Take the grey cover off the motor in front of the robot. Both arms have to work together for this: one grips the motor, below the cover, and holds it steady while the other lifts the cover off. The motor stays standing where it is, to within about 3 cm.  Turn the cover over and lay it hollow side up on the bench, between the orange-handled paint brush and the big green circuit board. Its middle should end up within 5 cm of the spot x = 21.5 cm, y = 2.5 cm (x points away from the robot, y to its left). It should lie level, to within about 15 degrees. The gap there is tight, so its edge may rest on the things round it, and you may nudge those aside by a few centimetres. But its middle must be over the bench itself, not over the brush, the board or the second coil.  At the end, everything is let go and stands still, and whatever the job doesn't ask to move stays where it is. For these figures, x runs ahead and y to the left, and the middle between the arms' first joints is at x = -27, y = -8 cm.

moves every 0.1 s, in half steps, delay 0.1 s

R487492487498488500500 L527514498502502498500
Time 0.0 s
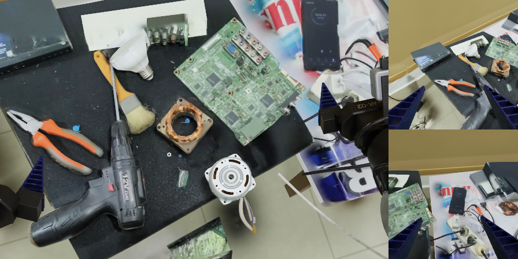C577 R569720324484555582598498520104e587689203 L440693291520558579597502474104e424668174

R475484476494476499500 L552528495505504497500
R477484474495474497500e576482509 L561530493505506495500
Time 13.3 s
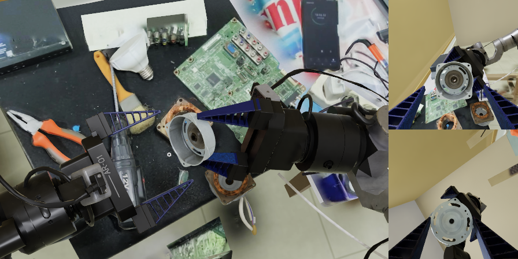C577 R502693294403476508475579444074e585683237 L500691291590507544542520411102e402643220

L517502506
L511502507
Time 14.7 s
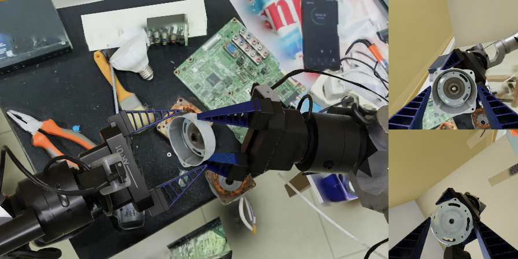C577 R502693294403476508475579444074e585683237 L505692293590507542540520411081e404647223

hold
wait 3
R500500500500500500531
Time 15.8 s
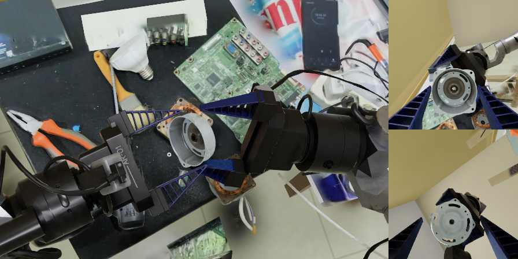C577 R502693295403476508475579444103e586683237 L505692293590507542540520411081e404646223

R530502496 L483504511494488507490
R559508495 L466508523489476514490
R574508498 L469508530486474515490
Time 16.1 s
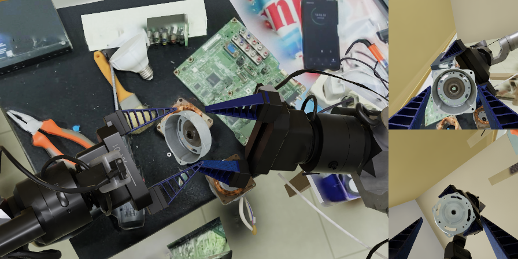C577 R506693294404475508475579444103e587683237 L502693295587512548545519413081e403646221

R572502498 L478510534487476513490
R548500498 L489504522492484507490
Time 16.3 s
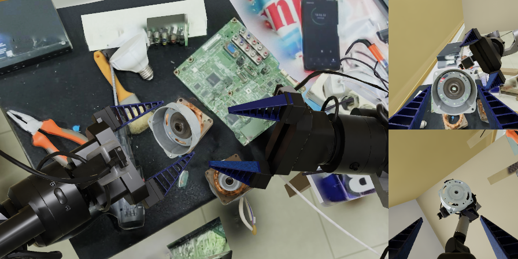C577 R516693294404475508475579444103e591682237 L499695300580522557554517418081e402646217

R548494498 L490508525492482507490
R562486497 L487520538488476510490
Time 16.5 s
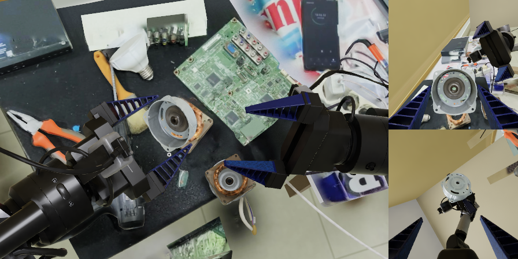C577 R519693294403475508475579444103e594681236 L498696301577524559557516420081e403648216

R547492500 L492508525491484504490
R537490498 L494510527490482506490
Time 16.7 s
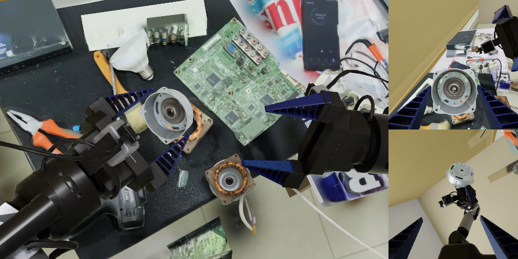C577 R526692294403475509475579444103e597681236 L497698305571530564563515424081e405655213

R548482498 L491524539486476509490
R549482501 L494524544484472509490
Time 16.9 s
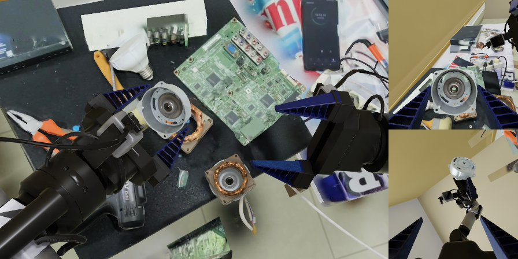C577 R529690293404475508475579444103e599680235 L496701308565535567568514428081e408659212

R537486498 L492526545484470509490
R519494498 L496524544484472507490
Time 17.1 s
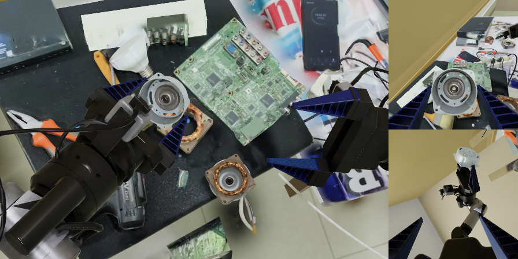C577 R533689294403475508475579444103e601679235 L495704312556542571575512434081e413666213

R506500499 L495530542482472506490
Re512494503 L495532540482470506490
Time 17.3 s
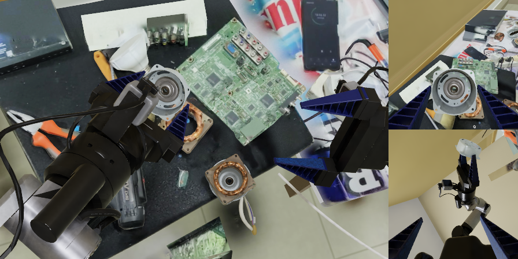C577 R535688294403475508475579444103e603679235 L494708318545550574582509444081e421673216

Re514492503 L496534538482470506490
R498506498 L496536536481472504490
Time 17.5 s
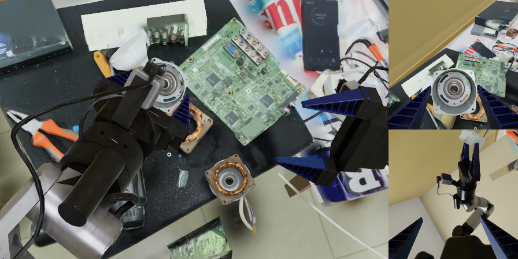C577 R535688294404475509474579444103e603678235 L494711321538555575587508451081e427677218

L499538533481472504490
L500540529481470504490
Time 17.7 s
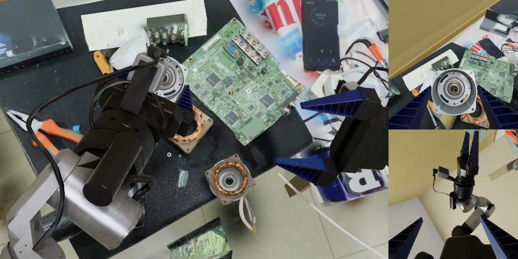C577 R535688293404475508475579444103e604678235 L493716325526562574592506462081e435680224

L501542525479470502490
L500542520479470502490
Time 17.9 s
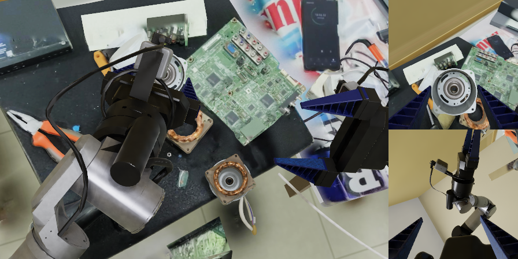C577 R535688293404475508475579444103e604678235 L493719327520566572595505470081e440682227

L498542518479470502490
L498540516480472500490
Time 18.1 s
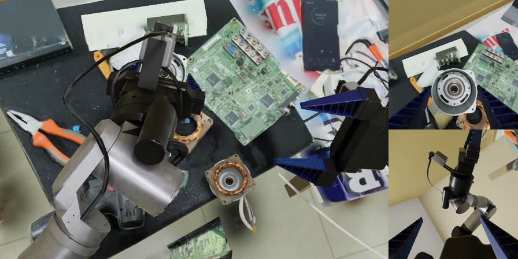C577 R535688293403475508475579444103e604678235 L493725329510573567598503483081e448682232

L497538514480472500490
L496522507488482499490
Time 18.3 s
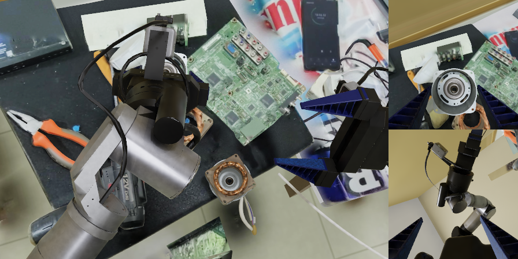C577 R535688293403475508475579444103e604678235 L493728330505577564599502490081e452682235

L497518505490484500490e508484530
L495522505488480499490e507480534
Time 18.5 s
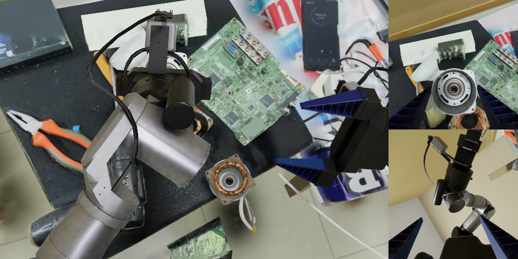C577 R535688293403475508475579444103e604678235 L493730331501580560600501497081e455681238

Re510494502 L499520504490484500490
Re512494503 L500516500492490500490
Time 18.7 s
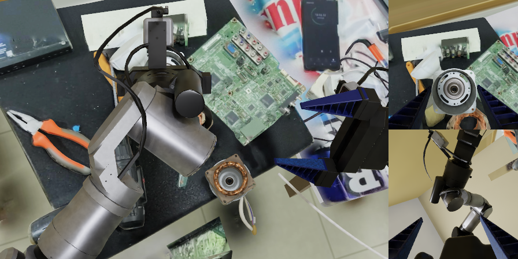C577 R535688294404475509475579444103e604678235 L493733331497582557600501503081e456679241

R499502496 L498512500492490498490
L498510502494488499490e497484522
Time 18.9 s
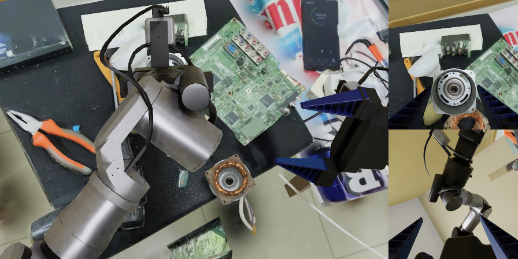C577 R535688294403475508475579444103e605677235 L493734331495584554600501508081e458678243

L500510500494490499490e494482525
L496510501494492501490
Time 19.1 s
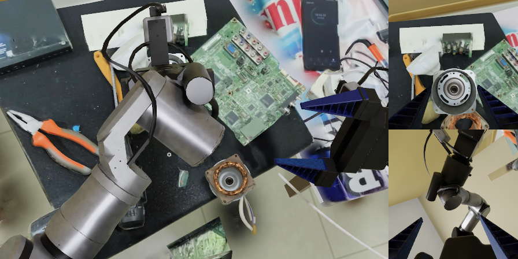C577 R535688293403475508475579444103e606677235 L493735331494585553599500511081e458677245

L496512501492490498490
L500510500492490498490
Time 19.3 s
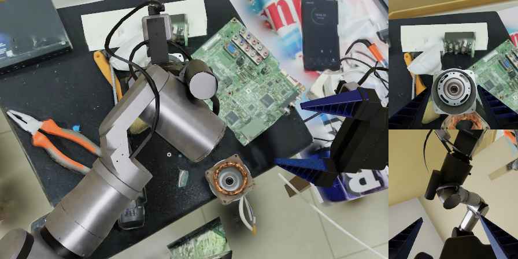C577 R535688293403475508475579444103e606677235 L493736331493586550599500514081e459676247

L498506500496492499490
Le489490512
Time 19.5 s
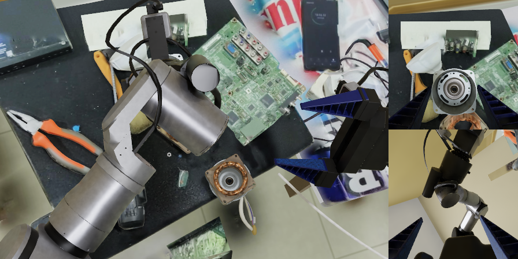C577 R535688293403475508475579444103e606677235 L493737331492587548598500517081e460675248

Le486490509
L497498503
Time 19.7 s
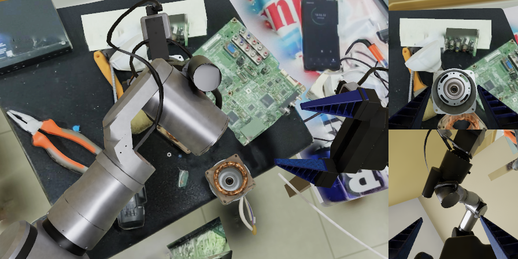C577 R535688293403475508475579444103e606677235 L493737331491588548598500518081e459674249

hold
hold
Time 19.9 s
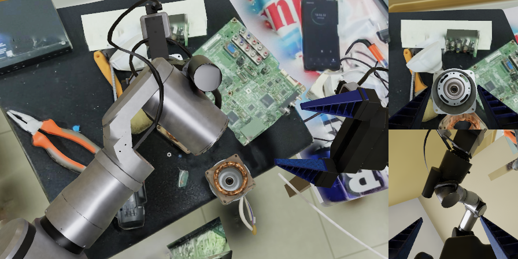C577 R535688293403475508475579444103e606677235 L493737331491587548598500518081e459674249

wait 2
L503516503
L507526506
L505526505
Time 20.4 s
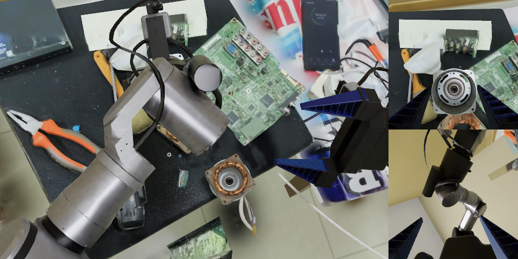C577 R535688293403475508475579444103e606677235 L493739332491587548598500518081e460674249

L503516505
L502514502e493490511
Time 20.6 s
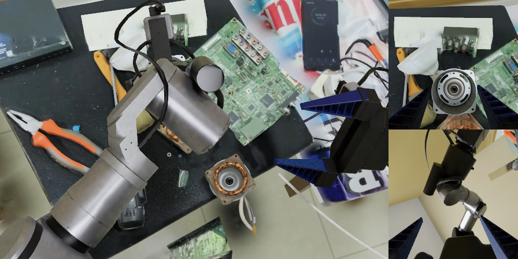C577 R535688293403475508475579444103e606677235 L494741332491588548598500518081e461674250

L500514502e489488512
L493512503
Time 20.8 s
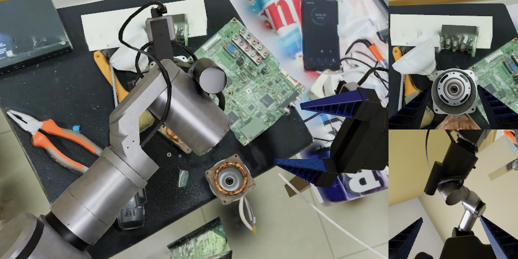C577 R535688293403475508475579444103e606677235 L494743332492588548598499518081e460673250

L498512500
L500510500
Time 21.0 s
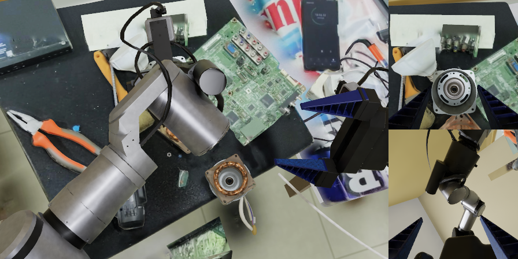C577 R535688293403475508475579444103e606677235 L494744333491587548598500518081e460672251

L500510498
L498508500e492492507
